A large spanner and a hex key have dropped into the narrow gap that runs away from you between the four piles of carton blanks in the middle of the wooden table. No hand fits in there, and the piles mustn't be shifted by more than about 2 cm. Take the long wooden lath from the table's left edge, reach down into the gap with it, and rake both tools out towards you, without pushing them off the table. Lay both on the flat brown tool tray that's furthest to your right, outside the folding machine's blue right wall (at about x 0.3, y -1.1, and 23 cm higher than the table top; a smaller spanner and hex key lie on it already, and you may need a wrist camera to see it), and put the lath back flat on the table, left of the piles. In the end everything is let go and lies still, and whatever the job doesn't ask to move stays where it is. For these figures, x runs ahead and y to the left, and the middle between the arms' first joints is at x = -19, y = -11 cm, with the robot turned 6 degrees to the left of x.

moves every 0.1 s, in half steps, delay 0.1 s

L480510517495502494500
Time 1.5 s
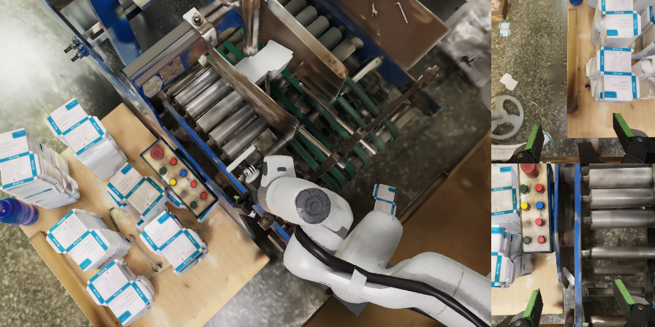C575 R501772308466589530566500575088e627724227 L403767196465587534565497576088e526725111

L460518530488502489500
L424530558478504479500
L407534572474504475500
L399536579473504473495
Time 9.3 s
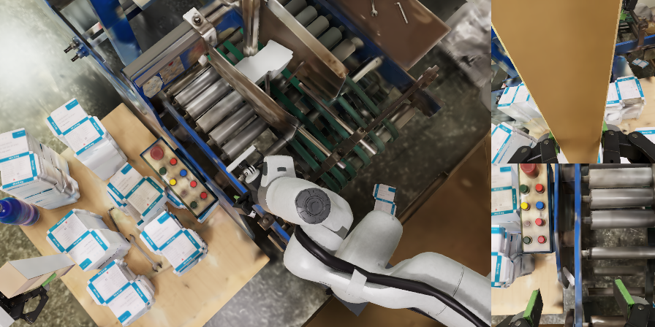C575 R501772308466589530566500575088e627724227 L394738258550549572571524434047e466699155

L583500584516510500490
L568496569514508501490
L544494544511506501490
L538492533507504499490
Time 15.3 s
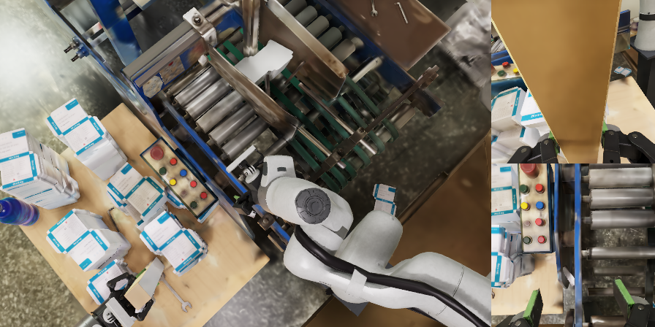C575 R501772308466589530566500575088e627724227 L437802248561540568567520428047e474699153

L538496458496500495490
L525496474
L519498479497500497490
L498486501
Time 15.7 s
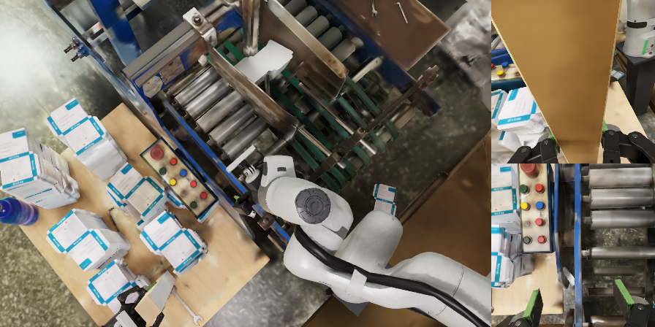C575 R501772308466589530566500575088e627724227 L444801241562541567567516428047e482698148

L481476518
L459468544503500500490
L449472558
L449486558503500500490
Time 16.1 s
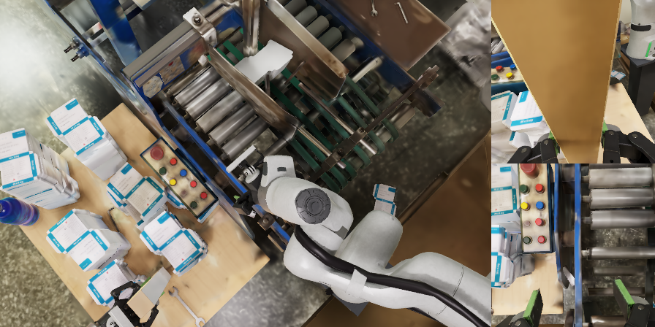C575 R501772308466589530566500575088e627724227 L439796246562540567567516428047e480698149

L457498549
L479502522
L494500508
hold
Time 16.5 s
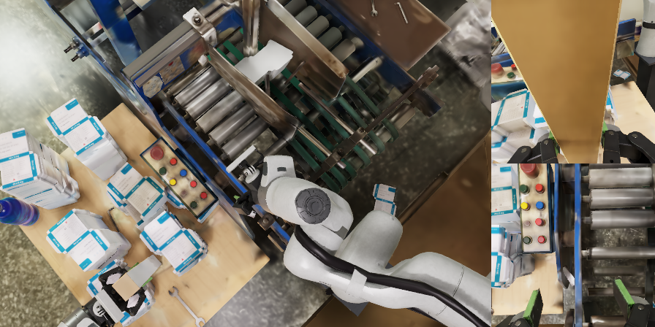C575 R501772308466589530566500575088e627724228 L432796254562540567567517428047e471699154

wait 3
R493500480499486496500 L477498514
R487502456497470490500 L452500527500500503490
R476500421493450482491 L438502567
R470500405493436480491 L446504594
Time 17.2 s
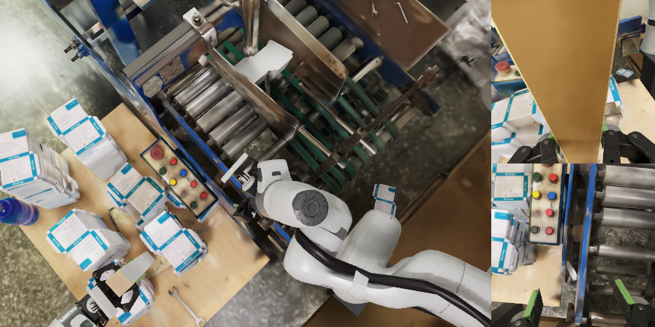C575 R500772301466591524552497585086e629723232 L426795258561541568567518428047e467700157

R468500399494434477489 L442502605501502502490
R471504402494434477495 L426500593
R470512408495434478492 L413500577503500500490
R470520413496432480500 L417500579
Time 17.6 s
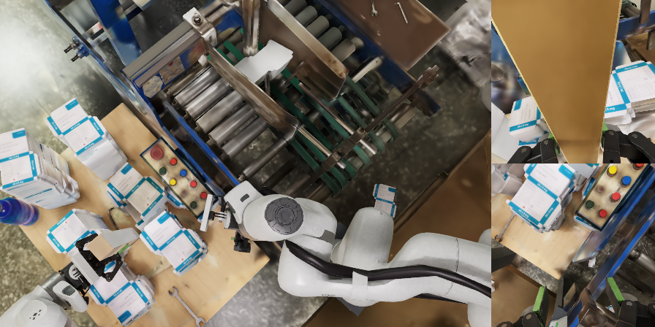C575 R493774280475597505503495600073e627715248 L413795277561541568567519428047e452706168

R473534421500432484495 L420502582
R473542424501432486500 L420500585501502502490
R472558432504432489500 L428500570
R469568437505432491500 L439502558
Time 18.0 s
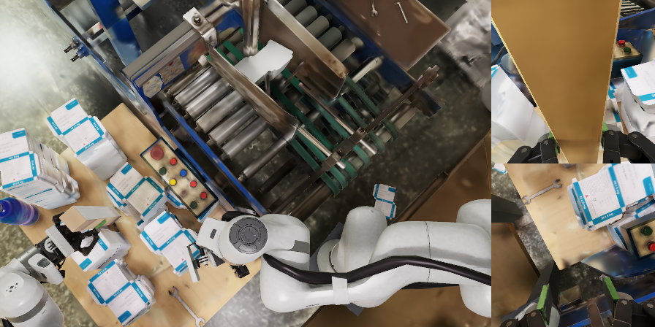C575 R488782262487599496451497587067e617707259 L396795294561540569567521429047e438716178

R470578445505432493500 L452500545501500502490
R472582448506430495500 L459500542
R473584449505430496500 L478516524
R471584449505432496500 L489530512
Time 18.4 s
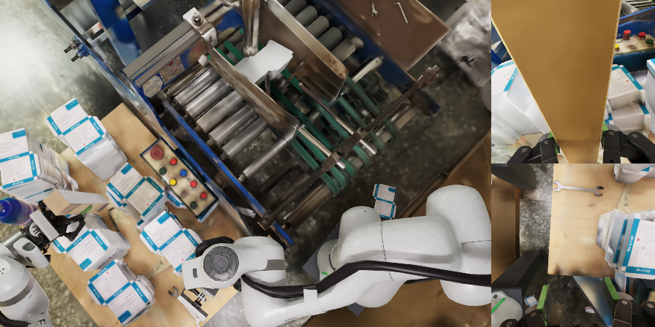C575 R483796251494600496417497555067e604702264 L387795302560540569567522429047e431724183

R466586450506430498500 L497534503
R461588449506430498500 L497526503
R449592448505432496500 L500512503
R439596452505432496500 L500504503
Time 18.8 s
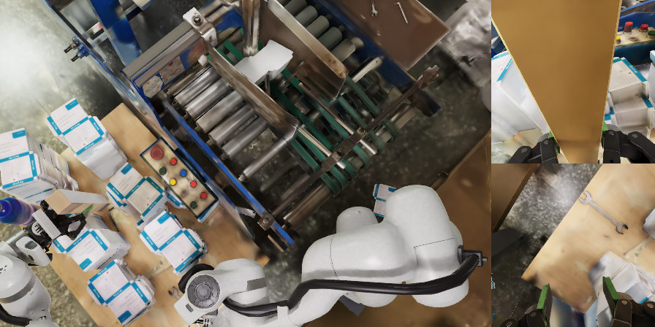C575 R477815240498600498400498504067e584698264 L385801304561540569567522429047e429727185

R425598453503432500500
R419598456500434500500
R427582465500446500500
R436568470500456500500
